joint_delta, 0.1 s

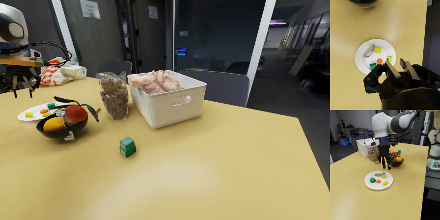R joints 41 23 8 -101 11 120 -27, 388 505 127, -21 9 -97, -92 33 23, 45. Camera 153 -347 341, 79 40 -46, 44 -90 -2

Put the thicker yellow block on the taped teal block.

R521599499576499518534501
